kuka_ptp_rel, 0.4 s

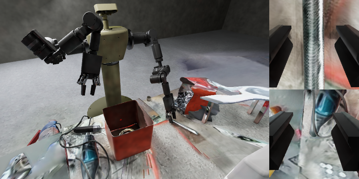R joints 9 84 32 -77 61 136 -136, 450 -280 387, 27 -36 -89, -11 91 -40, 37. L joints -125 -91 144 -77 -8 94 -74, 565 263 27, 32 13 -94, 39 -92 0, 41. Camera 1097 -350 821, -73 39 -56, 47 88 0

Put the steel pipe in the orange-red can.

R: GRIP(38.5)
L: PTP_REL {A1 0.16, A2 -0.01, A3 -0.05, A4 0.18, A5 0.11, A6 -0.28, A7 0.00}
L: GRIP(0.0)
